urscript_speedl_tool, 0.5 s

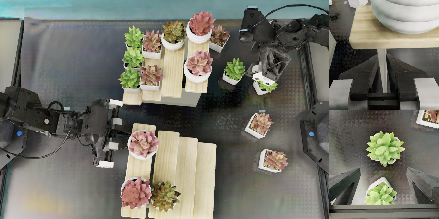R 243 692 343, -31 95 9, 28 0 96, 60. L -42 690 137, 92 39 -9, -10 0 -99, 7. Camera 811, 2 96 29, 100 -2 0

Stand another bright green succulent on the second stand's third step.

speedl(in_tool([0.009, 0.007, 0.090, 0.00, 0.00, 0.00]), a=5) # right
rq_move(1) # right
speedl(in_tool([0.000, 0.000, 0.000, 0.00, 0.00, 0.00]), a=5) # left
rq_move(255) # left
